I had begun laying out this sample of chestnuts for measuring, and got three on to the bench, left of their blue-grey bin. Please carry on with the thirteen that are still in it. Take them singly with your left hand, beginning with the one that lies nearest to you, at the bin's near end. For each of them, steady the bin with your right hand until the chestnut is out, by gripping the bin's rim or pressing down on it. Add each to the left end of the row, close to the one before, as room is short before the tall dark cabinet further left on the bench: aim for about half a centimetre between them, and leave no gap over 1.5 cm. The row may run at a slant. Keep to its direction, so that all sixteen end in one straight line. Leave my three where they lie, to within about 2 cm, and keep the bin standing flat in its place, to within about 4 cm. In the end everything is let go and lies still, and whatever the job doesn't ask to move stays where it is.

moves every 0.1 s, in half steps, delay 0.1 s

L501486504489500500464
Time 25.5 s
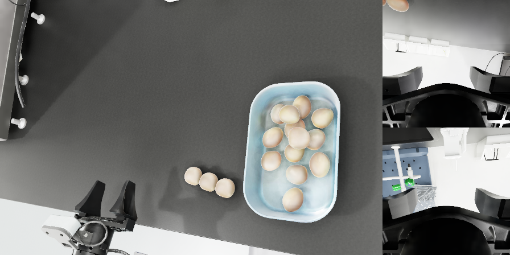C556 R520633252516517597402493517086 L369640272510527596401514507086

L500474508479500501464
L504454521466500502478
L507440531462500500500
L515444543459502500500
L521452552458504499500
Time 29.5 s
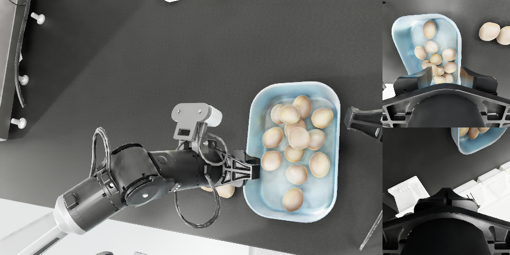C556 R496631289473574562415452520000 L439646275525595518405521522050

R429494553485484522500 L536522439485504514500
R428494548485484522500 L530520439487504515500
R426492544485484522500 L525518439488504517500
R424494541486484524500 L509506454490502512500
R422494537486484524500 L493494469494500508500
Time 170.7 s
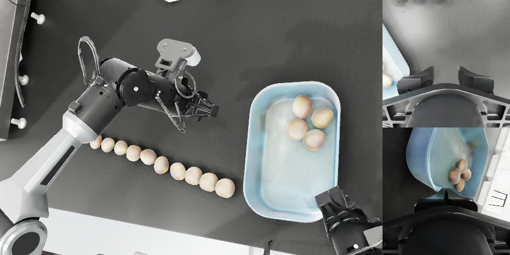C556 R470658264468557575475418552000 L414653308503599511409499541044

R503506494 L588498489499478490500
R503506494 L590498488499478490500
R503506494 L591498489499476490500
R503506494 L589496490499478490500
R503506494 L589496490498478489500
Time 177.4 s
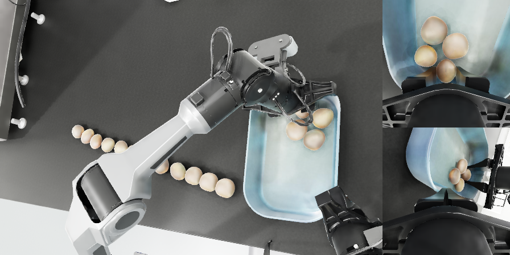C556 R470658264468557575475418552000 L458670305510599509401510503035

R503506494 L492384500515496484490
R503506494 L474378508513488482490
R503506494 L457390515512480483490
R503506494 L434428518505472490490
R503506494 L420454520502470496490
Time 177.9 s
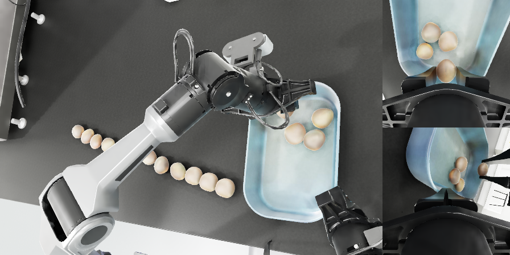C556 R470658264468558575475418552000 L452657303512599511401513497035

R502506496 L419466521499470499490
R502506496 L421470521500470497490
R503506494 L420470520500470497490
R503506494 L419472518501470499490
R503506494 L419474521501470499490
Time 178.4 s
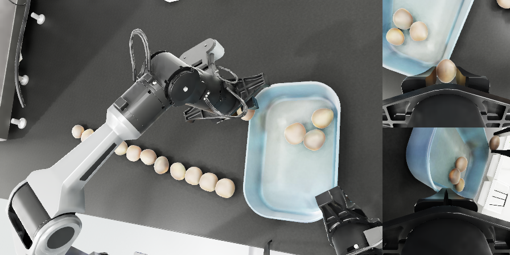C556 R470658264468558575475418552000 L433656304507599508403509476035

R503506494 L419478521501470499490
R502506496 L419480521501470499490
R502506496 L419482521501470499490
R503506494 L417484523501470499490
R503506494 L417486523501470499490
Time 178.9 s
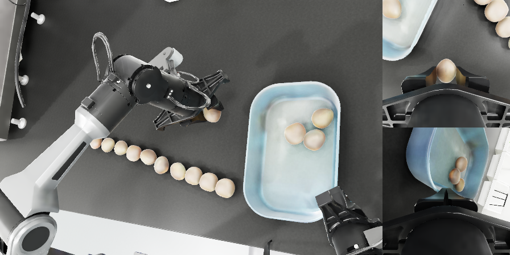C556 R470658264468558575475418552000 L416655306504600505410505456035

R502506496 L416488521503470500490
R502506496 L416488521503470500490
R503506494 L416488521503470500490
R502506496 L414490523503470500490
R502506496 L413490521503470500490
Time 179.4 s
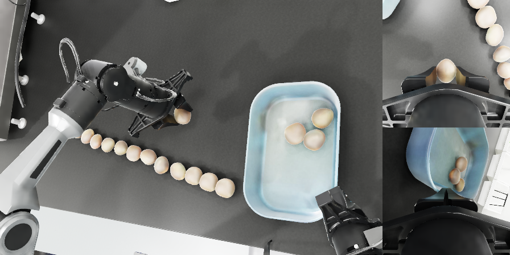C556 R470658264468558575475418552000 L398656307502600502421503438035

R502506496 L413492521503470500490
R503506494 L413492521504472502490
R502506496 L411492522504472502490
R502506496 L411492522504472502490
R503506494 L409494522504470502490
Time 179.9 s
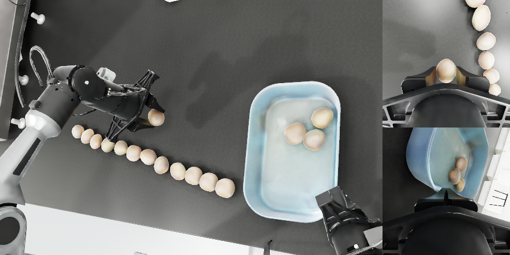C556 R470658264468558575475418552000 L380656309502600500436501423035

R502506496 L407494521504470502490
R502506496 L410494518504472504490
R502506496 L437494518504482504490
R502506496 L446494518506484503490
R502506496 L450494517506486503490
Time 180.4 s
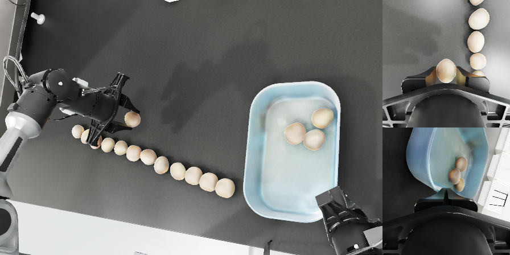C556 R470658264468558575475418552000 L364657310501600499451500413035

R503506494 L451494518504486502490
R503506494 L454494518504486502490
R502506496 L461494520506490503490
R502506496 L467496520506492503490
R502506496 L472496520506492503490
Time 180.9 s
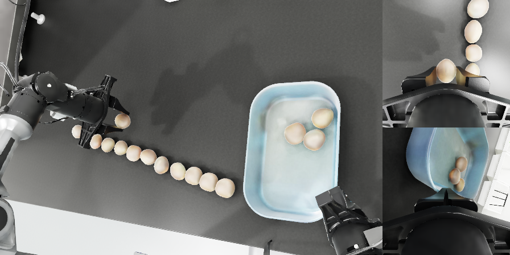C556 R470658264468558575475418552000 L357657310501600500459500409035

R502506496 L474496522506494503490
R503506494 L474494522506494503490
R503506494 L471494522506494503490
R502506496 L474494522506494503490
R502506496 L481492521506496503490
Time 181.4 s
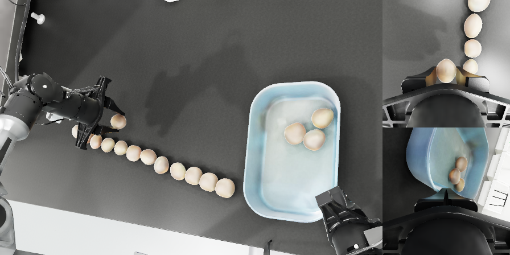C556 R470658264468558575475418552000 L353657311501600500463500407035

R502506496 L487492521506498503490
R503506494 L491492519
R503506494 L491494519
R502506496 L491494519
R502506496 L492494515
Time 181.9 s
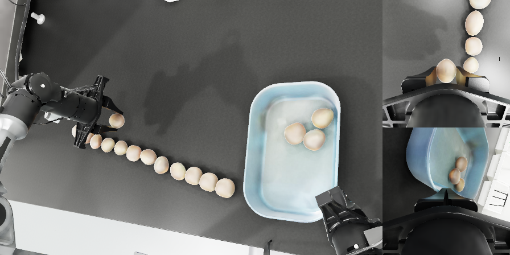C556 R470658264468558575475418552000 L352657312501600501464501407035

R502506496 L493496510
R502506496 L496498504
R503506494
R503506494
R502506496
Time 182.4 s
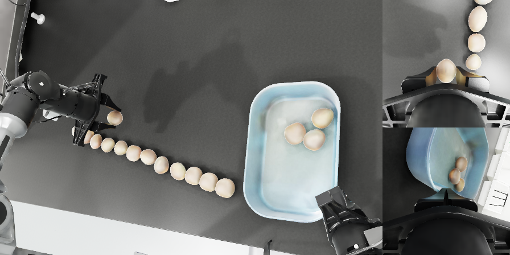C556 R470658264468558575475418552000 L351656313500600502464502407035

R502506496 L480500502
R503506494 L460500504
R503506494 L435500506
R502506496 L421500506500502503490
R502506496 L419502504
R503506494 L418502503500504503490
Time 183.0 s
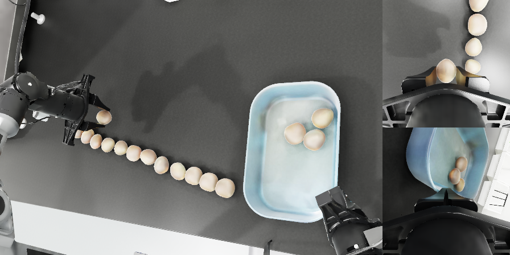C556 R470658264468558575475418552000 L340657315499600504466503406035

R502506496 L418500503
R502506496 L419498501500506503490
R502506496 L419498501501506504490
R503506494 L419498501501504504490
R502506496 L422496502503504503490
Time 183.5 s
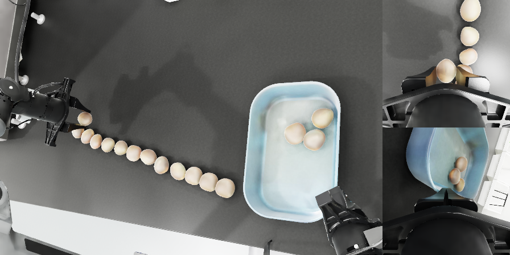C556 R470658264468558575475418552000 L322658317497600505466504406035

R502506496 L419494501504504504490
R503506494 L418492503504504504490
R502506496 L421492503503504506490
R502506496 L423498503503504506490
R502506496 L432500503501504504490
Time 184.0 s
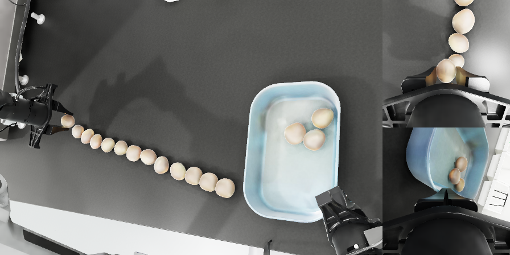C556 R470658264468558575475418552000 L305660319495600508466506406035

R503506494 L449498501
R503506494 L466504502
R502506496 L479508501500504500490
R502506496 L483510499
R503506494 L484506501500504500490
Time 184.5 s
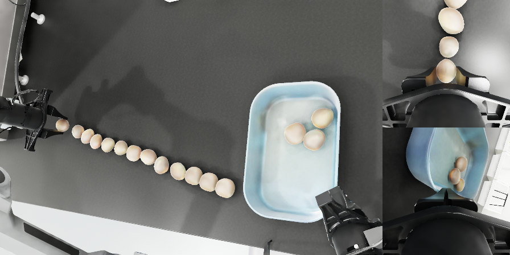C556 R470658264468558575475418552000 L295665318495600506466504406035

R502506496 L487500504
R502506496 L491496505501504501490
R503506494 L497494503
R503506494 L500494503500502500490
R502506496 L500496503
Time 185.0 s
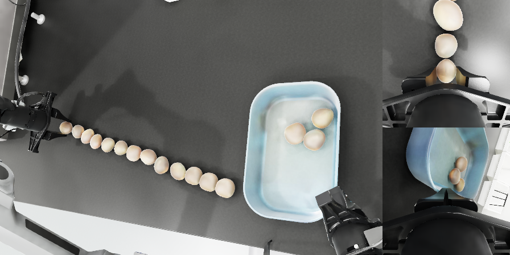C556 R470658264468558575475418552000 L294669318496600504465502406035

R502506496 L500494503
R503506494 L501486501
R503506494 L500482503
R502506496 L500482503
R502506496 L500482503
R503506494 L500482503
R502506496 L500484503
R502506496 L500484503
R502506496 L500486503
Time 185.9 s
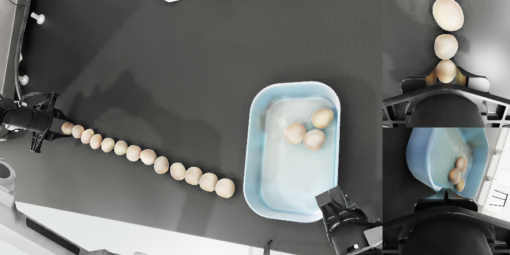C556 R470658264468558575475418552000 L294671318497600503465502406035

R502506496 L501488501
R503506494 L501494501
R503506494
R502506496
R502506496
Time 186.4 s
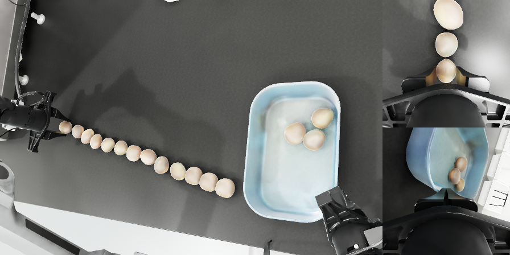C556 R470658264468558575475418552000 L293669318496600505465503406035

R502504496 L503504500
R502502496 L504506499
R502502496 L504508499
R502504496 L503508500
R502504496 L500504503500500500514
R502504496 L500502503500500500511
R502502496 L500502503500500500507
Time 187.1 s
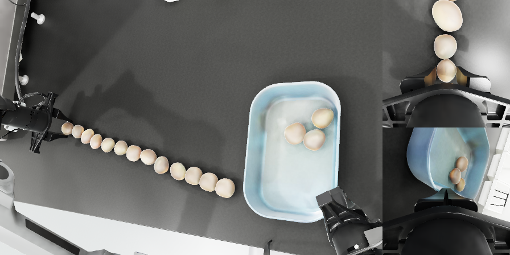C556 R470658264468558575475419553000 L294670318496600504465502406041

R502502496
R500504497
R501504499
L503480503503502503500
L507460502507502504500
L527444497507504504500
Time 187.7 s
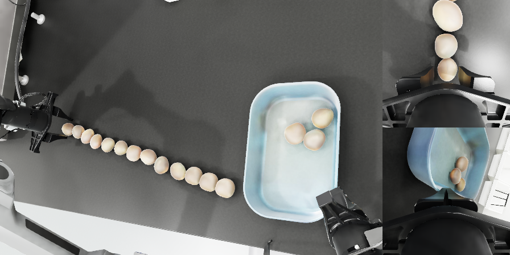C556 R470658263468558575475419553000 L294669318496600505465503406045

L548440490506506503500
L571460488500508500500
L584480485496508496500
L588492483493508493500
L588500480492508494500
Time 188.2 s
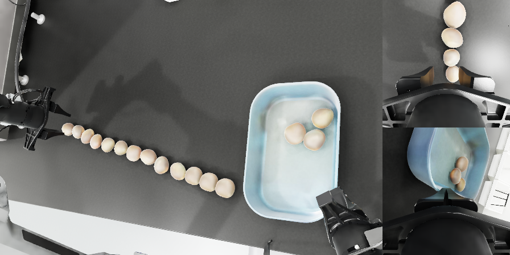C556 R470658263468558575475419553000 L305659317495600507459504409045

L590502482492508494500
L590504482492506494500
L588504480492506494500
L588506480492506494500
L590508479492506494500
